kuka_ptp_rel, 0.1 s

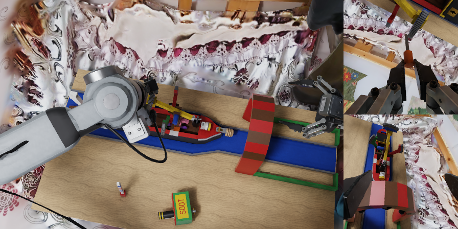R joints 62 11 -91 102 59 -4 -50, 502 -186 469, 40 76 -51, 90 -23 36, 88. L joints -43 -40 63 -109 17 -7 70, 565 131 419, 57 -13 -81, -24 92 -32, 12. Camera 106 59 1290, 40 1 -92, 3 -100 0

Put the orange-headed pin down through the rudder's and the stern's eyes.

R: PTP_REL {A1 0.39, A2 -1.24, A3 0.02, A4 0.68, A5 -1.31, A6 0.15, A7 0.16}
R: GRIP(89.5)
L: PTP_REL {A1 0.07, A2 0.07, A3 0.48, A4 0.75, A5 0.03, A6 0.94, A7 1.11}
L: GRIP(0.0)
